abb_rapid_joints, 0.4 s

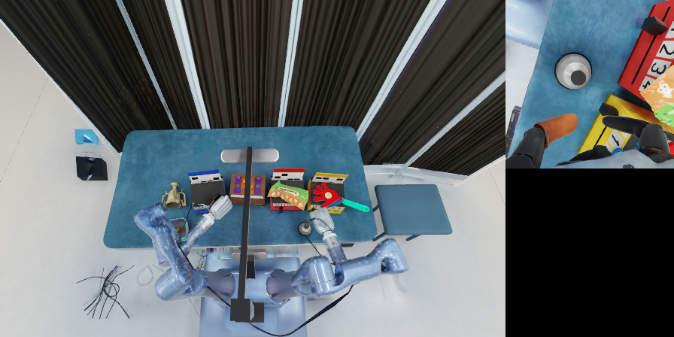R joints 13 -66 -8 -116 -85 82 -46, 285 -292 143, 24 10 -97, 89 36 26, 25, tips 3 102 110, -8 124 134, -13 79 74, -29 84 66, -47 88 59. L joints -62 -86 24 -109 62 91 93, 390 157 158, 61 32 -72, 49 -87 2, 31, tips -2 101 114, 15 130 135, 23 76 91, 36 81 75, 55 88 71. Camera -86 -26 1383, 46 1 -89, -1 -100 -2
T_ROB_R: MoveAbsJ [13.3,-66.2,-8.2,-115.8,-84.8,82.0,-45.7], vmax, fine, tool0;
T_ROB_R: g_MoveTo 24.9;
T_ROB_R: Set_thumb [3.0,101.6,109.9];
T_ROB_R: Set_index [-8.3,124.0,134.2];
T_ROB_R: Set_middle [-12.9,78.5,73.9];
T_ROB_R: Set_ring [-28.9,84.3,65.7];
T_ROB_R: Set_little [-46.5,87.7,58.8];
T_ROB_L: MoveAbsJ [-61.8,-86.0,24.2,-108.5,62.5,91.4,92.7], vmax, fine, tool0;
T_ROB_L: g_MoveTo 30.9;
T_ROB_L: Set_thumb [-1.6,100.6,114.4];
T_ROB_L: Set_index [14.5,130.4,134.8];
T_ROB_L: Set_middle [22.8,75.9,91.4];
T_ROB_L: Set_ring [36.4,81.4,75.4];
T_ROB_L: Set_little [54.8,87.6,71.5];

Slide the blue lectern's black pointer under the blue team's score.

T_ROB_R: g_MoveTo 30.0;
T_ROB_R: Set_thumb [3.1,101.9,109.2];
T_ROB_R: Set_index [-8.3,123.3,134.0];
T_ROB_L: MoveAbsJ [-53.2,-98.8,36.8,-70.8,83.6,89.8,73.5], vmax, fine, tool0;
T_ROB_L: g_MoveTo 39.8;
T_ROB_L: Set_thumb [-1.4,100.0,115.2];
T_ROB_L: Set_index [14.5,131.5,135.0];
